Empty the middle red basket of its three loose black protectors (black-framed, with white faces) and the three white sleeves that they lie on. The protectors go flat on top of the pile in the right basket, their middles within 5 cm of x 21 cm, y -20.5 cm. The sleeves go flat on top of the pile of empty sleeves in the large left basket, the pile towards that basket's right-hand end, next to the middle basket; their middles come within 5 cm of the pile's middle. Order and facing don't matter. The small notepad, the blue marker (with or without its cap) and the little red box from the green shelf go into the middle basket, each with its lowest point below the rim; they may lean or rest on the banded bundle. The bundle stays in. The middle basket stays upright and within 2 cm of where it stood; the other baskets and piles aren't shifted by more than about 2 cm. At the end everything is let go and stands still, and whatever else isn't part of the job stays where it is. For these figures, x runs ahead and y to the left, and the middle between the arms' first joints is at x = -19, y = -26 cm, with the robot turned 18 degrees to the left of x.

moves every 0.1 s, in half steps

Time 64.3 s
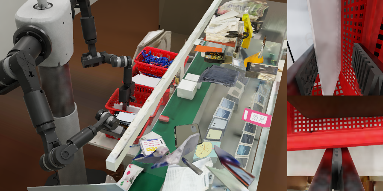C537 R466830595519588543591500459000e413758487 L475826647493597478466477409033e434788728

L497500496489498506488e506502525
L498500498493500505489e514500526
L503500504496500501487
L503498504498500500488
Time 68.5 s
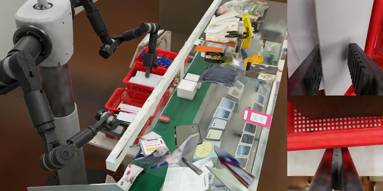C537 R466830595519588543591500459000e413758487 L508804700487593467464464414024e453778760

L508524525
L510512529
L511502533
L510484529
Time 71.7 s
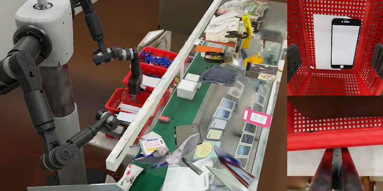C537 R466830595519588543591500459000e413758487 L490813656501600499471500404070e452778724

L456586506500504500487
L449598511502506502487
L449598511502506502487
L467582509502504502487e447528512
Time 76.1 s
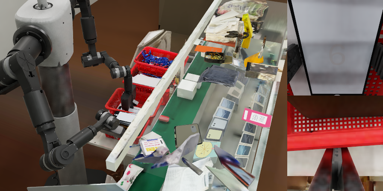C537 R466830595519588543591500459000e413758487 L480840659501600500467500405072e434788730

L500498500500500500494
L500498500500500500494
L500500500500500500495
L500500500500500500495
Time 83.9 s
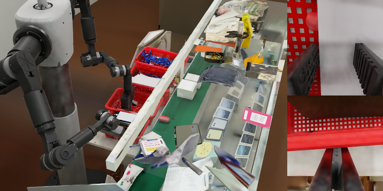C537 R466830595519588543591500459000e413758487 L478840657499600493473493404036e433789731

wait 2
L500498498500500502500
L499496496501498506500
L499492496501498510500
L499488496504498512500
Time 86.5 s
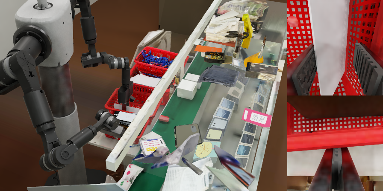C537 R466830595519588543591500459000e413758487 L475827649495598483468482407036e434788727

L499496490483502508495
L499496490483500506495
L497498496489500506487
L500498498490500503488e510500525
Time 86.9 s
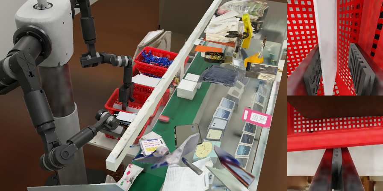C537 R466830595519588543591500459000e413758487 L474826646490595472469470410024e433789729

L500498500494500501487e516498526
L503498508502500500488
L503496506502500500491
L503494504500500498492
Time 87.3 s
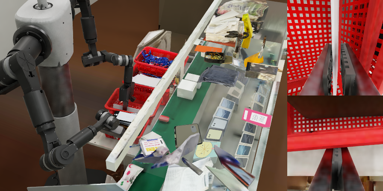C537 R466830595519588543591500459000e413758487 L474826647490595471469469410006e435789733

L500494502500500500495
L500494500
L500488500e513496508
L500482500e515494508
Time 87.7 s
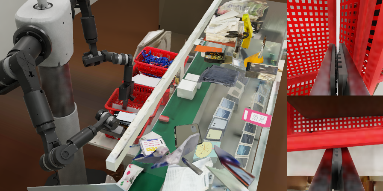C537 R466830595519588543591500459000e413758487 L474824647489595471470469410002e436788733

L504488501
L502496500
hold
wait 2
R495490493 L503486504
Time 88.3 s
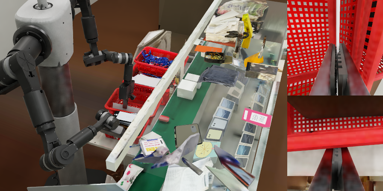C537 R466830595519588543591500459000e413758486 L474822648490595471469469410002e437788733

R492478485 L503474508
R492466475 L510448513
R493458467498504500500 L513426520
R515460478496524503500e514474486 L527416531498502498500
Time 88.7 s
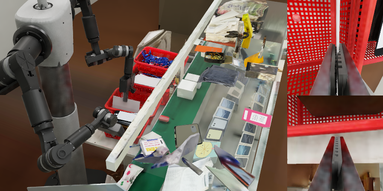C537 R464823592519588543591501458000e412754483 L475813651489595472469470410002e440786732

R537464493496538503500e529488508 L538414539
R557456506496552503500 L555418559496502499500
R568448512497566505500 L567422571494504499500e562466542
R575458518497570505500 L574428578494502501500e565464547
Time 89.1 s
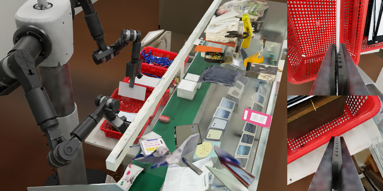C537 R477815589532591526560502420000e421755490 L486794664487594469466466412002e452780737

R576472520497572505500 L576430582496502499500
R566460509500564486540e541514563 L571450589
R556446494504556469540e523504535 L568470595498500498500
R534454471505540449540 L558494595
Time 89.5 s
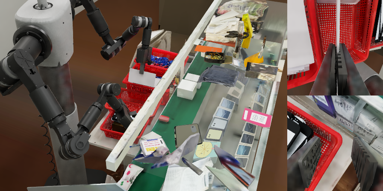C537 R491805588554584508516499401042e429757501 L500785682487593466464464414002e460774747

R516468455503526433526 L549510586e501496546
R506480443498520430510 L531526564e490504532
R516480439496518426500 L518534540
R502494455499518439500 L507534521
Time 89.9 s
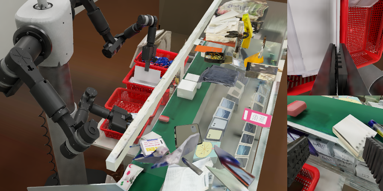C537 R496798577590543495495498400060e433748496 L506790694487593467464464414002e459775755

R497502462501518449500e471554520 L501530508
R494508475499512468500e489528520 L498520500500500502511
R496504488499506480500 L497512496500500502511
R499502494501502490500 L500512500500500500517
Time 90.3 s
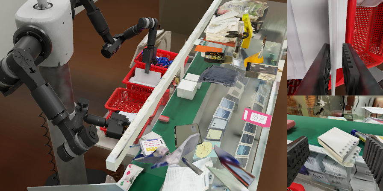C537 R496798572597521487487501401060e429756500 L506793694487593467465464413012e457776756

R498504500 L501514504500500500512
Re515488506 L504526514
Re519486505 L507536521
R502496502 L508540525e479512509
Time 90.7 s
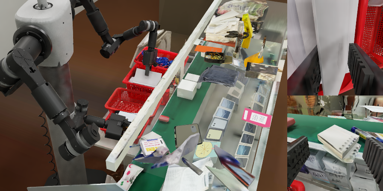C537 R495800572597521487487501401060e431755500 L508799697487593467465464414024e455777759

L508542525e479512507
L505532521
L506524525
Re521484507 L510510529
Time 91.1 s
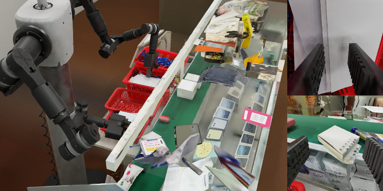C537 R495800571597521487486501401060e431755501 L509805702487593466465464414024e453778761

Re523482509 L511502533
R502496502 L512486529
L509472523
L506480511
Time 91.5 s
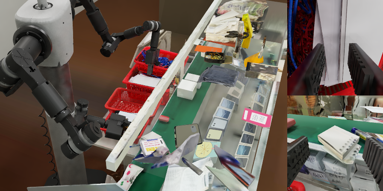C537 R495799572597521487487501401060e433753501 L511803707486593467465464413024e453777764

L504494501e501500492
Le499502490
hold
hold
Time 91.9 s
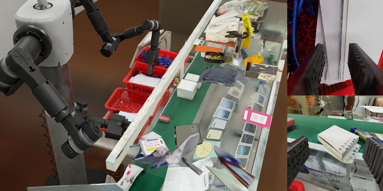C537 R495800571597521487487501401060e434753501 L511803708486593467465464413024e454777763

hold
R500500502490498501494 L501486504506498497500
R500500500480496503494 L503470508512498496500
R498500502461494508487 L508448513517496494500
R498500502441490510487 L510432515521492491500
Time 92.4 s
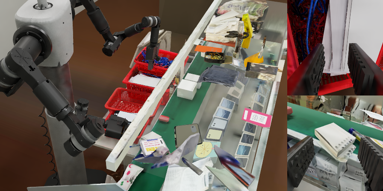C537 R494800571596522485491476403047e437750504 L512795711490597477468475409024e458774762

R499496506425484513488e554460537 L511440508517494492500
R499494504413482514492e559454546 L509458505511498492500
R501492508409482513500 L504478501505498495500e509496480
R501494508413482512500 L502494500e499502482
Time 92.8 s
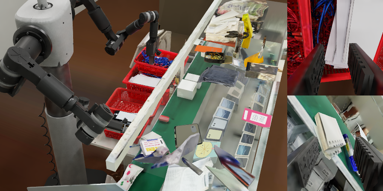C537 R494800571596523482508421439038e447743512 L513788712495599484469483406024e462771759

R501506508422484509500
R503516506430486506500
R507530503440488504500
R512536502448490501500
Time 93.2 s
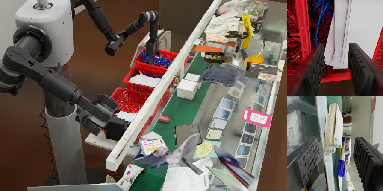C537 R494804571596519481515403482038e453740521 L513788711495599484469483406024e462771758

R522524499470494500500
R532508497492498501500
R533500493
R527498494 Le498502486
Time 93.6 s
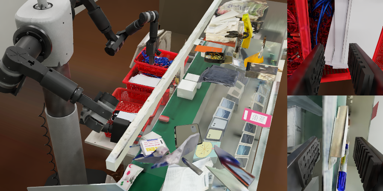C537 R500807571597517482516401496038e454739524 L513787712495599484469483406024e462772758

R516498496498500498494 Le498504484
R506498497498500500494 L499500496
R500500500500500500487
R500500500500500500487
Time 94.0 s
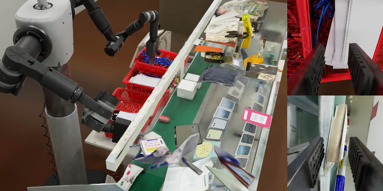C537 R502807571597516482516401497025e454738524 L513787712495599484469483406024e462772757

R500500500500500500487
R500500500500500500487
R500502500500500500490
R500500500500500500492
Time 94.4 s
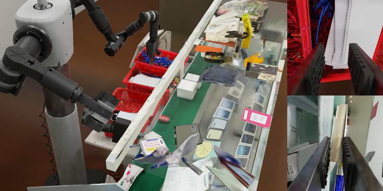C537 R502807571597516482516401497012e454738524 L513787711495599484469483406024e462772757

R500500500500500500493
R500500500500500500493
R500500500500500500495
R500488500500500498504
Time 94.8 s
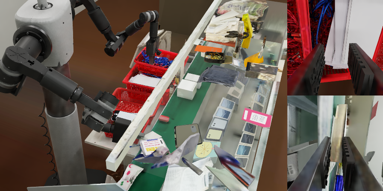C537 R502806571597516482515401497012e454738524 L513787711495599484469483406024e462772756

R500476500499500496500
R491466505499498496500
R482464513500496498500
R464464529500490502504
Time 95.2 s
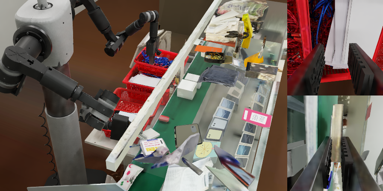C537 R499800572598514483514401498010e456735524 L513787711495599484469483406024e462772756

R449464542501486506500
R464470562503486518500
R485476579504488528500
R510474598505490534500
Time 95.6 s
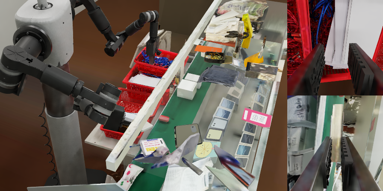C537 R492796585595531492531405499010e459728527 L513787711495599484469483406024e462772756

R524480610504492542500
R527476621502488544500e528430538
R526474624502484542500e524430539
R516482627499472538500
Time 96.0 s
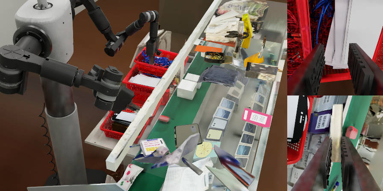C537 R495794611578562503562422506010e464716534 L513787711495599484469483406024e462772756

R508488630497462535500
R496498628492450529500
R489504625491442525500
R488510615491444523500
